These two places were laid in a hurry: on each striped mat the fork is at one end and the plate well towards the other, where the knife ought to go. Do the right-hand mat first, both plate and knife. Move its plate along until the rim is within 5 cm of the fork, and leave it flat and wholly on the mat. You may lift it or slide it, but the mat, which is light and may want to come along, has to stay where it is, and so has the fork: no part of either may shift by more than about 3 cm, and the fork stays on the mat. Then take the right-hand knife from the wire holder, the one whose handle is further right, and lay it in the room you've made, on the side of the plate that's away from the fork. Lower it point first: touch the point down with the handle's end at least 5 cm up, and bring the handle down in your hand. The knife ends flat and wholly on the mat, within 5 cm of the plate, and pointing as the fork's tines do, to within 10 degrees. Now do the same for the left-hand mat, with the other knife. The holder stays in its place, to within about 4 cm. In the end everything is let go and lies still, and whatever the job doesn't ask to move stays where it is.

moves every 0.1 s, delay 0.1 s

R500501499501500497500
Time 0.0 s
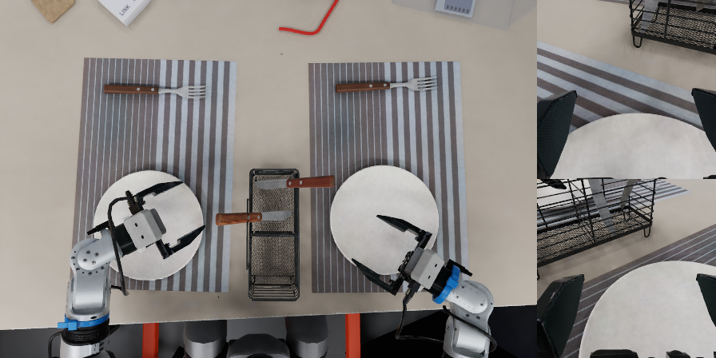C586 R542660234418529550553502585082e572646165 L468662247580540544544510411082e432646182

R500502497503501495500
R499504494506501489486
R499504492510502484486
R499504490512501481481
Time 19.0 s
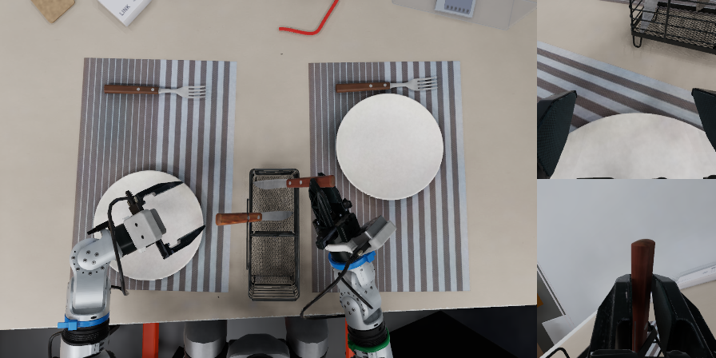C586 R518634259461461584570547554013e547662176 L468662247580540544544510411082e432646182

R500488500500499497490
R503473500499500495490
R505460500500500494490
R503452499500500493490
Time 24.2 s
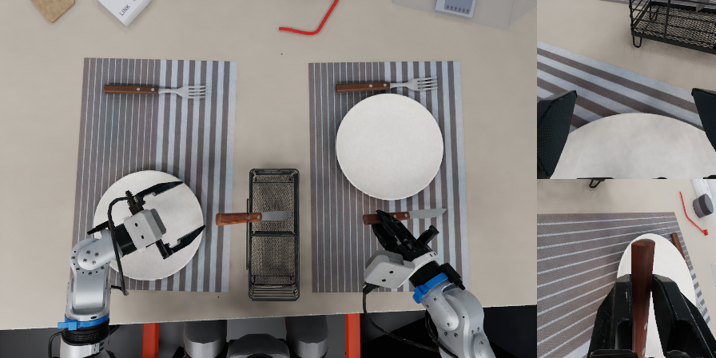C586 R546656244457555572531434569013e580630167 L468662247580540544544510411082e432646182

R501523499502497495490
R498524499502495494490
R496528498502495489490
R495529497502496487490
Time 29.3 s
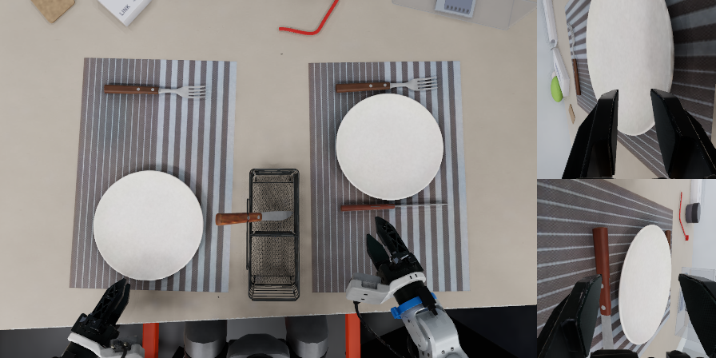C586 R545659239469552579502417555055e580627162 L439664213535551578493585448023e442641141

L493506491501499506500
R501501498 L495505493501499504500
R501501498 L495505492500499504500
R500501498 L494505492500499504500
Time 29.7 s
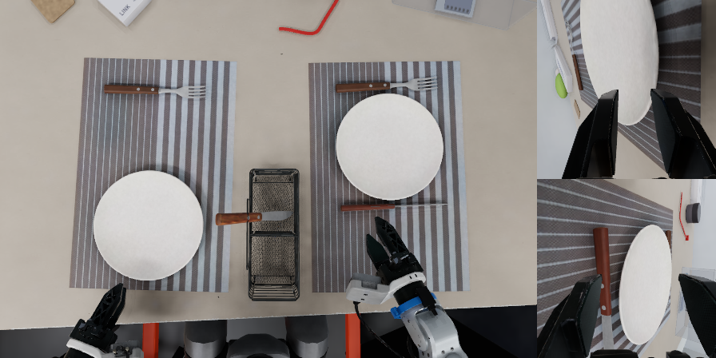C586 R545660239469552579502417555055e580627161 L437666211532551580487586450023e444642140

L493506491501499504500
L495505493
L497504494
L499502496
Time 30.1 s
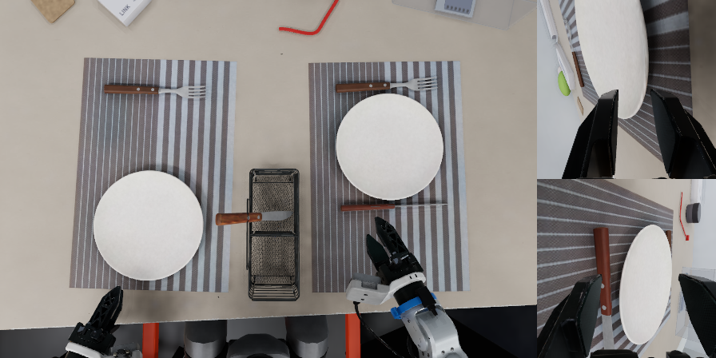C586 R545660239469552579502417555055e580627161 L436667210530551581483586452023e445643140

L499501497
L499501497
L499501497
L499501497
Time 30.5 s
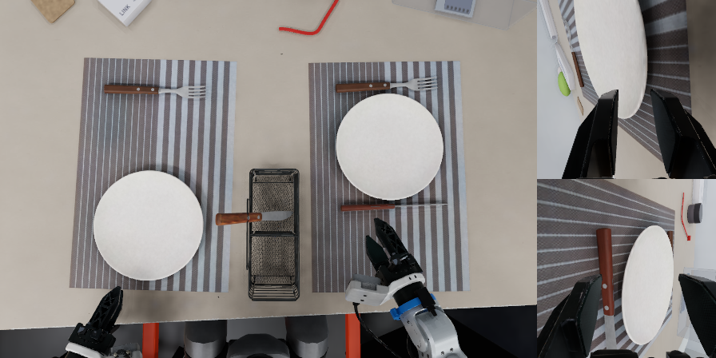C586 R545660238469553579502417556055e580627162 L436667210530551581482586452023e445643140

L499501496
L499501496
L499501497
L499501497
L499501497
L499501497
R500501503497500499495 L500501497
R499503505494500498495 L500501497
R498508509486501497485 L500501497
R498514510479502496488 L500501497
R498518511475503495482 L500501497
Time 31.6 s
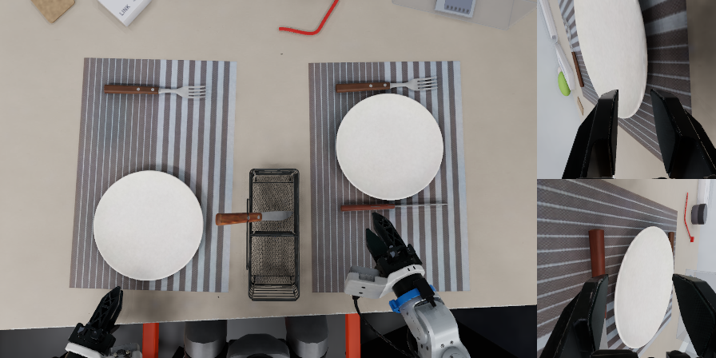C586 R544659242470558576499421561043e581628167 L436667210530551581482586452023e445643140

R499522509473504494487 L500501497
R500524508472504494481 L500501498
R500522508473504494487
R502522508473504493485
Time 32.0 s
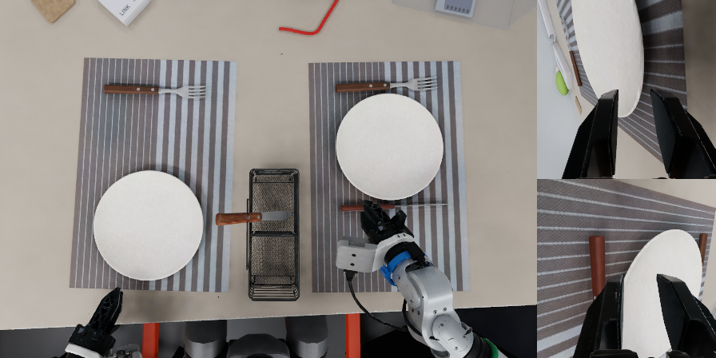C586 R542662248474577558497439579020e579629183 L436667209529552580483586451023e446643140

R503519510475504493490
R504521509480503494494
R504522506483502495500
R505520504489501496500
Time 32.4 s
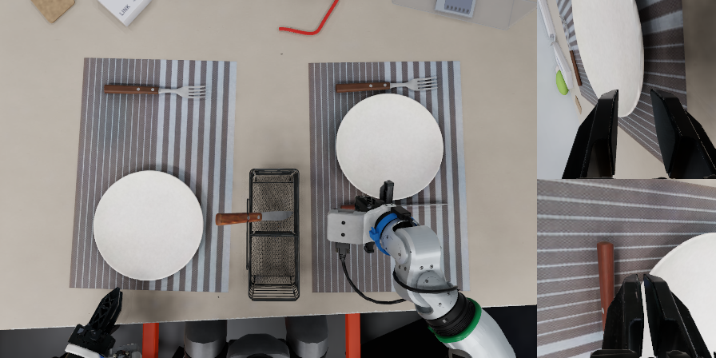C586 R541669251479591535496464593004e574629195 L435667209529552581483586451023e446643140

R503516504493501497500
R504512503497501498500
R502508503
R502503501
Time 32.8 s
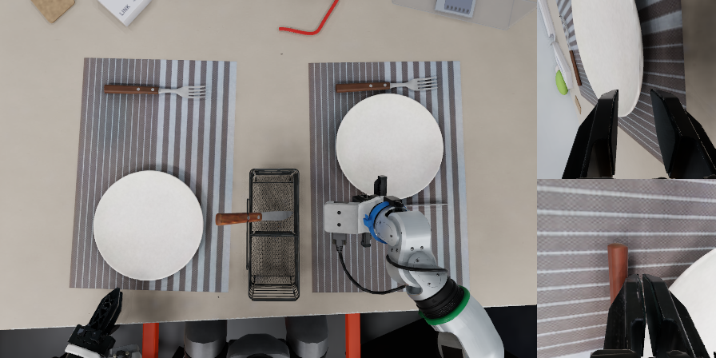C586 R542676250482595526497473596003e571631198 L435667209529552581483586451023e446643140

R501500498
R501496495
R501494495
R501493495
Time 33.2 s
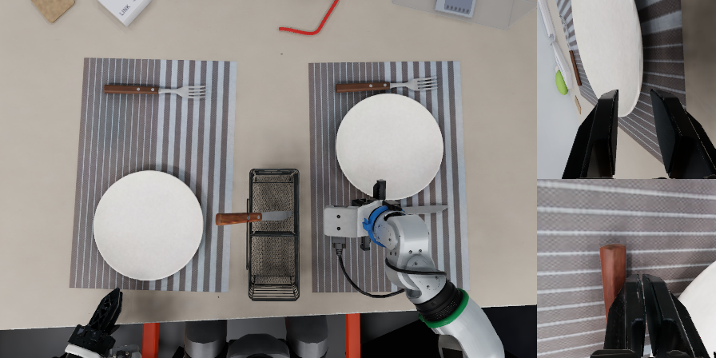C586 R542678248482595525496474596003e572632197 L435667209529552581483586451023e446643140

R500491496
R501490495
R500490495
R501486494
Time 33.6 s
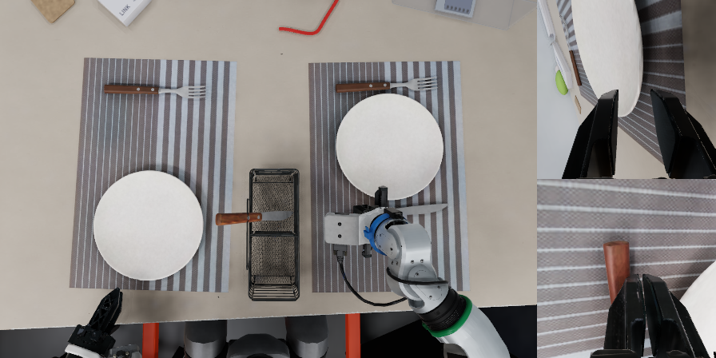C586 R542676246483595526496473596003e574631195 L435667209529552581483586451023e446643140

R501482494
R503476493505500501512
R502472493508500502512
R503468493515500502532
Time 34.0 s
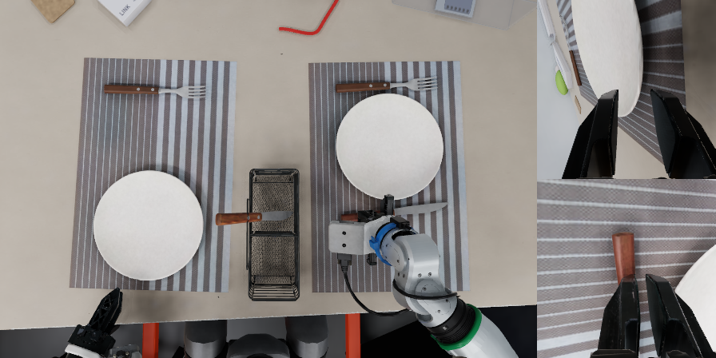C586 R544671243483594529496470595010e576628192 L435667209529552581483586451023e446643140

R502465495520500503526
R500469497519499503525
R499474500515499502512
R498483502509499501506
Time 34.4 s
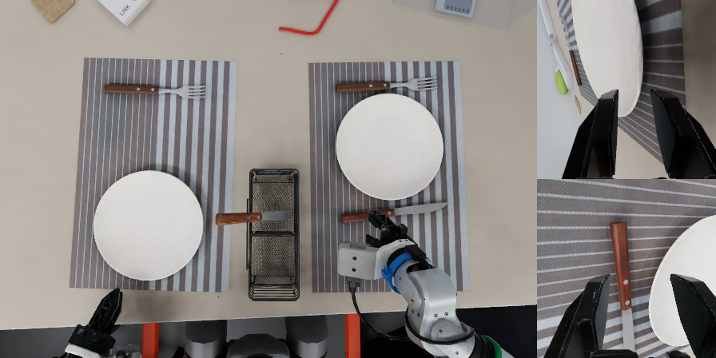C586 R545661240481586547497452587049e580625184 L435667209529552581483586451023e446643140

R499490503505500501500
R500495502
R501497502
R501498501
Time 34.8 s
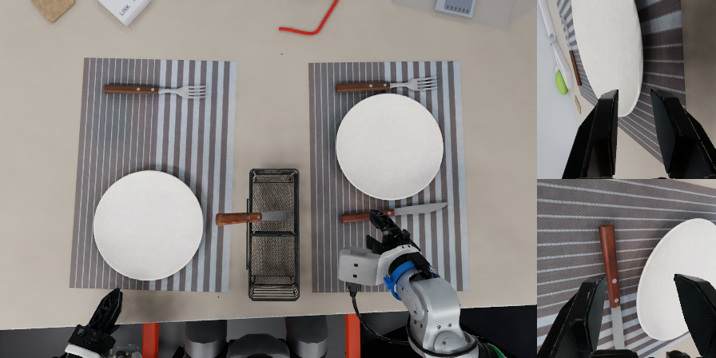C586 R544659240481584550497448586049e580624182 L435667209529552581483586451023e446643140

R501498502
R501498502
R501498502
R501498501
R501498501
R501498501
R501498502
R501498502
R502498502 L501504503
R502499501 L501508507499501501500
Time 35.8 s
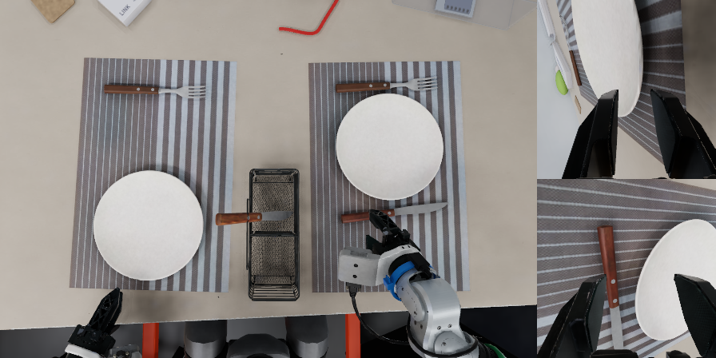C586 R544659240480584551497448585049e580624182 L436667209529551581484586451023e446643140

R502499501 L502515513
R502499501 L502520517497502502500
R501499501 L503517519497501501500
R501498502 L504512519497501501500
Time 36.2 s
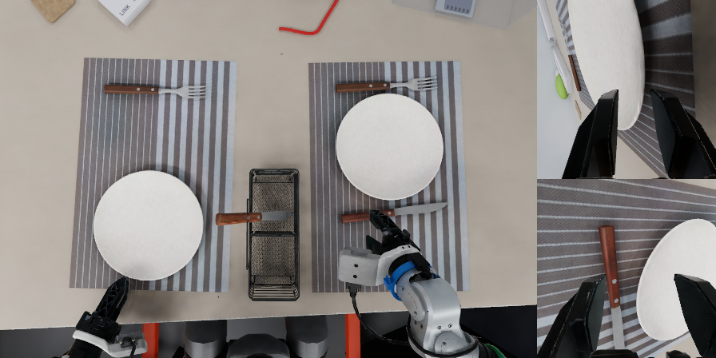C586 R544659240480584550497448585049e580624182 L437671214531551580483586452023e445646144

R501498502 L504507515498500501490
R501499501 L503506512498500502490
R501499501 L502505506499501502490
R501499501 L501503504500501502495
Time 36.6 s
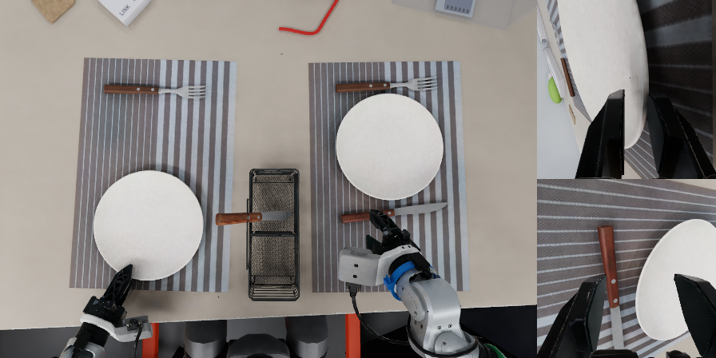C586 R544659240480584551497448585049e580624182 L438674219530553579483584449012e445649147

R501499501 L501501502500501501489
R501499501 L501500502501500500492
R501499501 L501500502500501501494
R501499501 L501500502500501501494
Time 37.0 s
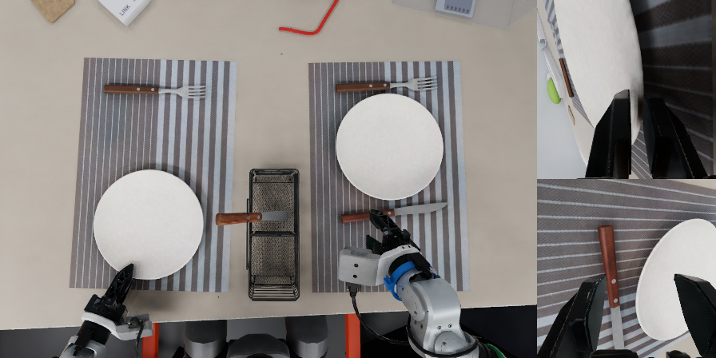C586 R544659240480584551497448585049e580624182 L438675219530553579483585450007e445649148

R501499501 L501500502500501501494
R501499501 L501497502502501500494
R501499501 L501493502504501500494
R501499501 L501485502509501498494
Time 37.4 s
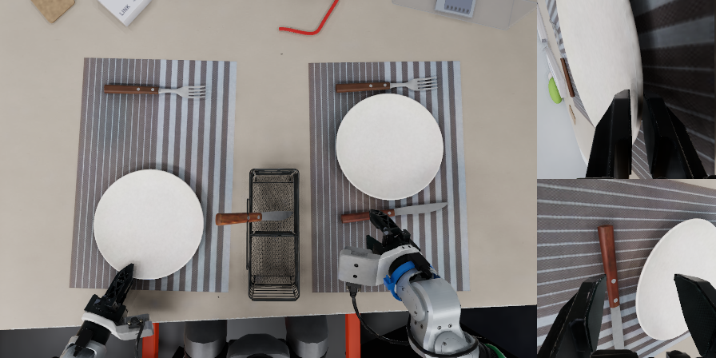C586 R544659240481584551497448585049e580624182 L439674219531552580483585450007e445649147

L500478502513500497494
L500479502512500497495
L500478504512500497495
L501480506511501497495
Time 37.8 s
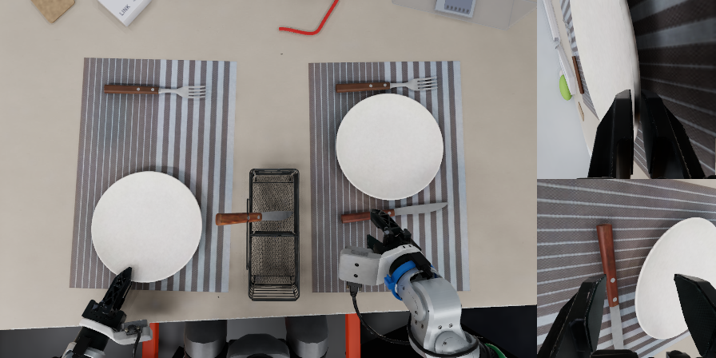C586 R544659240481584551497448585049e580624182 L438671218531547583485589456006e446649147

L501485505508501498495
L500489505506500499495
L500489505506500499495
L500489505506500499495
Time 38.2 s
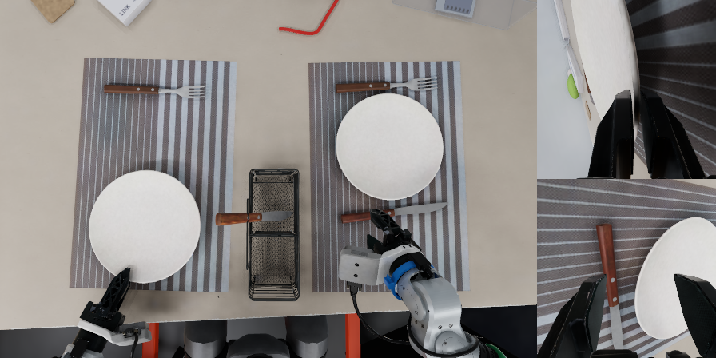C586 R544659240481584551497448585049e580624182 L438670218532543584487590459006e446649146

L501489506506500499495
L501489506506501499495
L501489505506501499495
L501489505506501500495
L501488506506501500495
L500489506505500500495
L501489506505500500495
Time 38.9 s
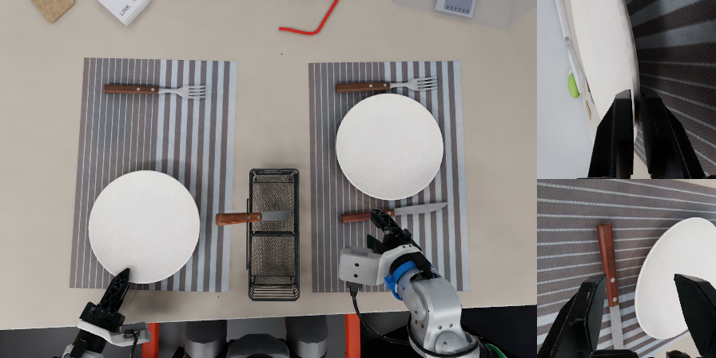C586 R544659240481584551497448585049e580624182 L438670218533543584487590459006e446649146

L501489506505501500495
L502489506506501499495
L502489506506501499495
L502489512506501499495
L503488519506501499495
L504488532505502499495
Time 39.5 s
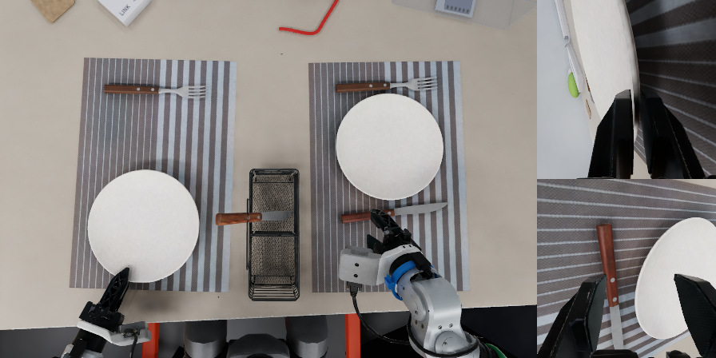C586 R544659240481584551497448585049e580624182 L438670219532543584487590459006e446649147

L504488541505502499495
L504488534505502499495
L504491533504501499495
L504492537503501499495
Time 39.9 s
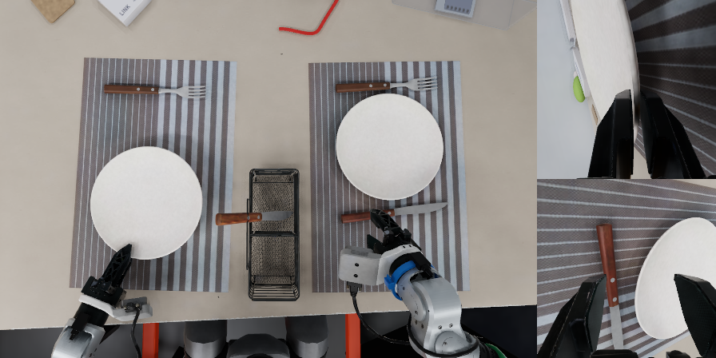C586 R544659240481584551497448585049e580624182 L440669229534542584486591460006e443652155

L504490533504501499495
L503494533504501500495
L503497537503502501495
L503494533504502501495
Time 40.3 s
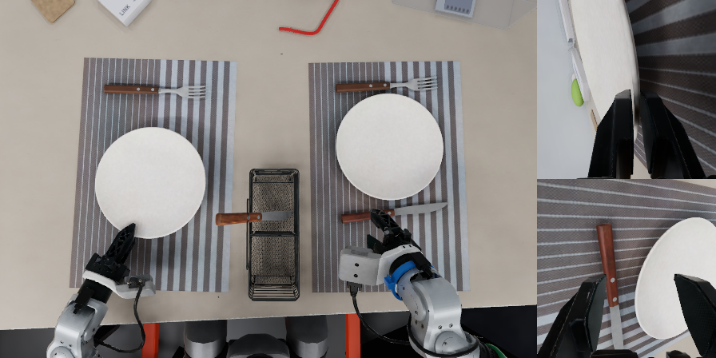C586 R544659240481584551497448585049e580624182 L441669240535542584487591460006e441654162

L502498527501501501495
L502501524499501502495
L502504520496502504495
L501507511494501505495
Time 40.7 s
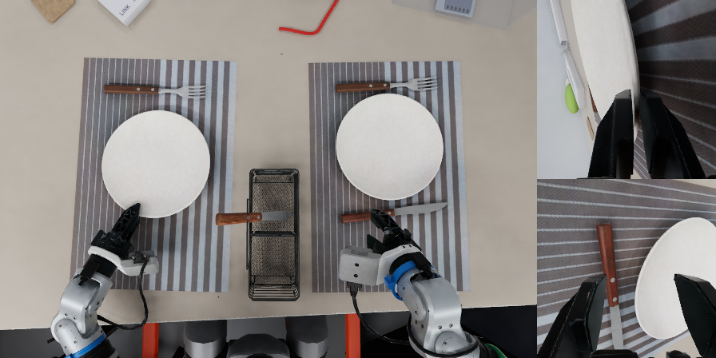C586 R544659240481584551497448585049e580624182 L442672248535546582485589456006e440654170

L500507505494501505495
L500509503493501505495
L500506503495501504514
L500505502496501503510
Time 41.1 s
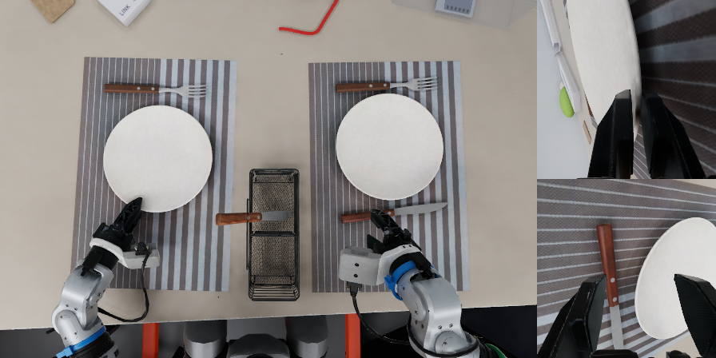C586 R544659240481584551497448585049e580624182 L442674249534551579483586452007e439654173

L500499503499500502506
L499499503
L500498503
L500498503
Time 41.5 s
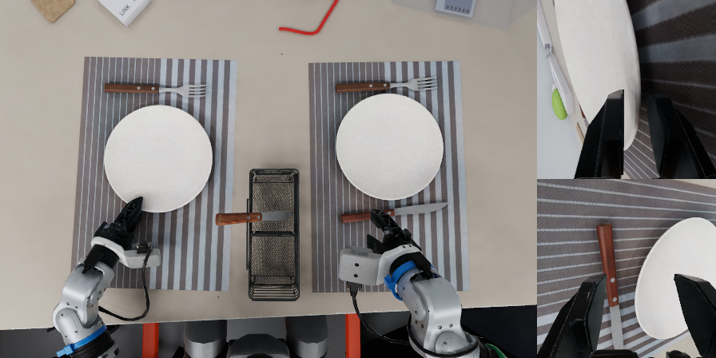C586 R544659240481584551497448585049e580624182 L442675249534553578482585450015e439654173

L499496499500501502505
L497495494500501502505
L495488487501501502511
L492482482502501501509
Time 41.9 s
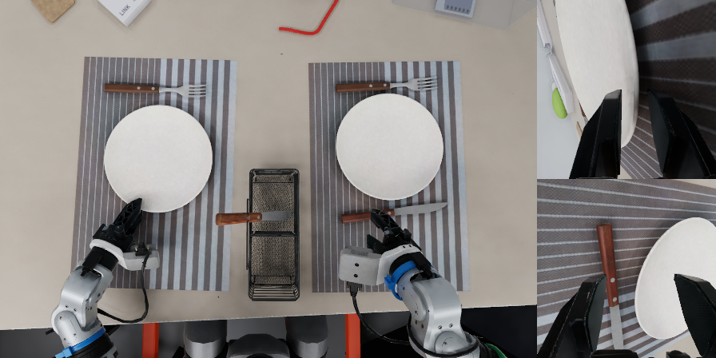C586 R544659240481584551497448585049e580624182 L441674248534553578482585450020e438653171

L493480486503501501508
L496479493505501501500
L499482500505501501500
L499488502504501501500
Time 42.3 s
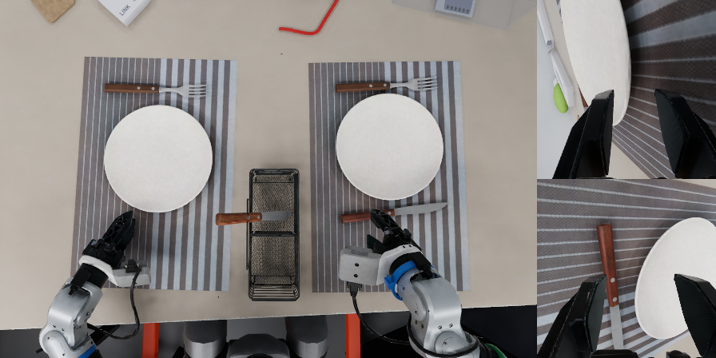C586 R544659240481584551497448585049e580624182 L439671242534553578483585450029e437652167

L500492503503501501500
L499494503
L499494504
L499495504
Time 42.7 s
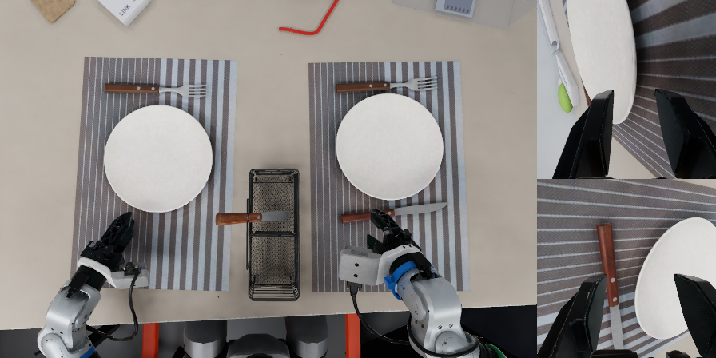C586 R544659240481584551497448585049e580624182 L439670242534551579483586452029e437652166

L499494504
L499494504
L499494504
L499494503
L499494504
L499494504
L499494504
L503491504503502503500
L507487504504504505500
L516478503506509509500
L523473503507513512500
L529469503509516514507
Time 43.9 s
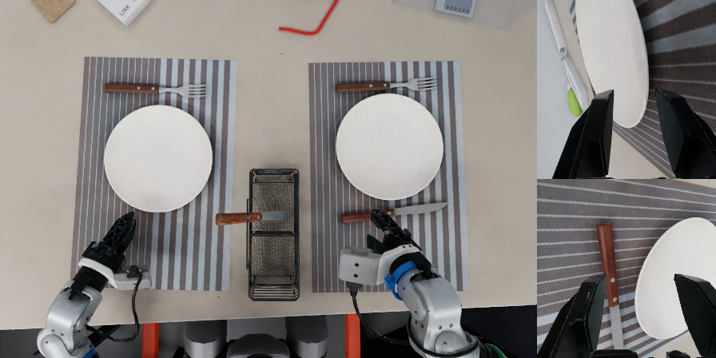C586 R544659240481584551497448585049e580624182 L442666242536550578475586456029e437651166

L532469502510517514507
L533469502510516514507
L533470502510516514500
L533471501510515514500
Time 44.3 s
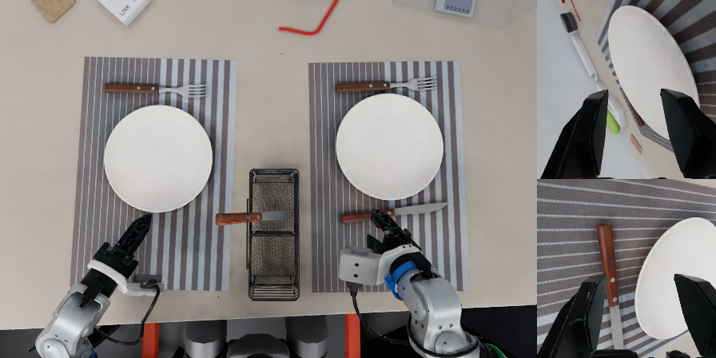C586 R544659240481584551497448585049e580624182 L452657242543548576455585471038e435650167

L533473500510515514500
L533473500510515514500
L532474499510514514500
L532475498510514514500
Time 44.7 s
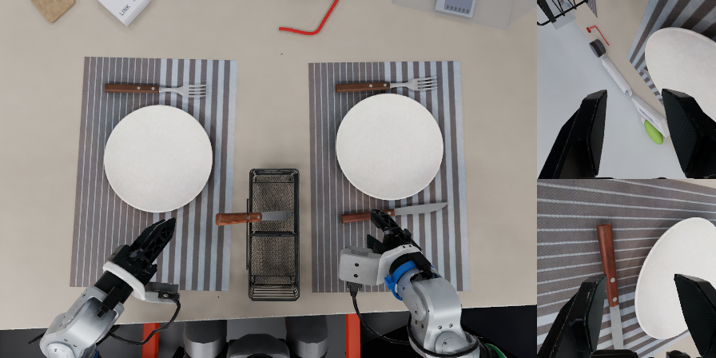C586 R544659240481584551497448585049e580624182 L463648241549547573439579491039e432648172

L531475496510514514500
L530475495510514514500
L529476494509513513500
L527477493509513513500
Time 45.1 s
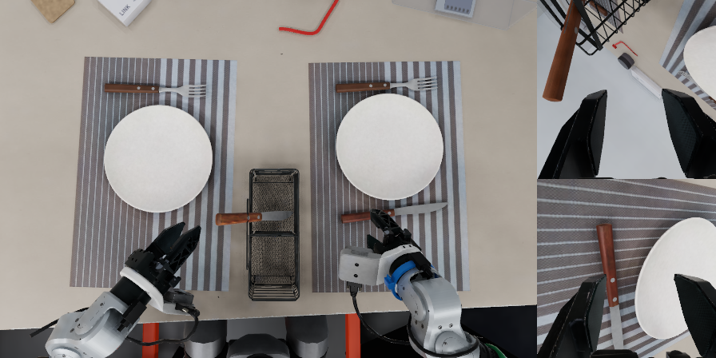C586 R544659240481584551497448585049e580624182 L473640239554547570427568511039e430644179

L526477493509513513500
L519482494508510510500
L514487495506507507500
L506493498503503504500
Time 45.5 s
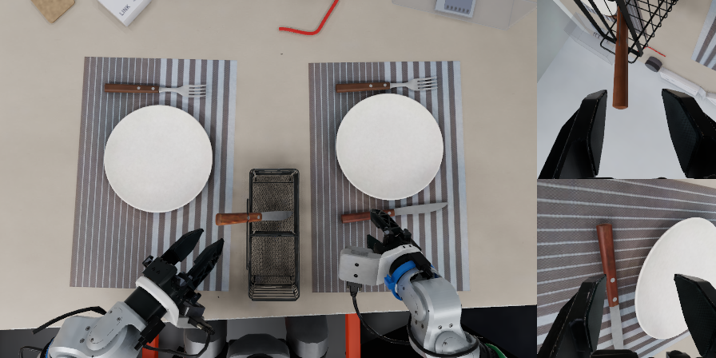C586 R544659240481584551497448585049e580624182 L481633236558547566422556529039e427639186

L502495501502500502500
L499496503
L499496503
L499496503
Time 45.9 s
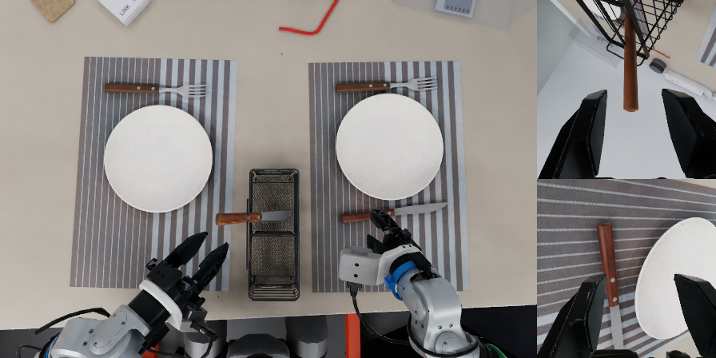C586 R544659240481584551497448585049e580624182 L482632235559548565422554531039e427637187

L499496503
L499496503
L499496503
L499497503
L499497503
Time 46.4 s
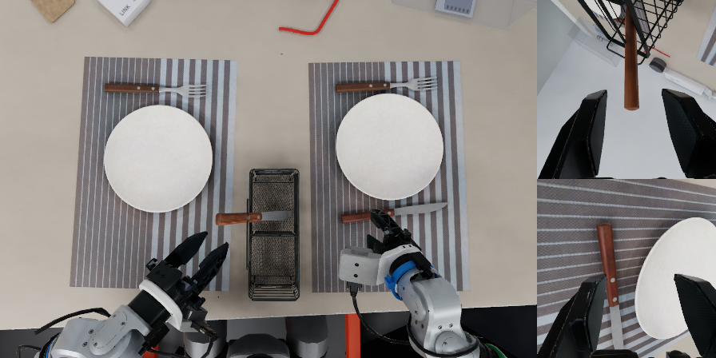C586 R544659240481584551497448585049e580624182 L482632235559548566422554531039e427637187

L499497503
L499497503
L498497503
L498498503
L498498502
L498498503
L498497503
L498497503
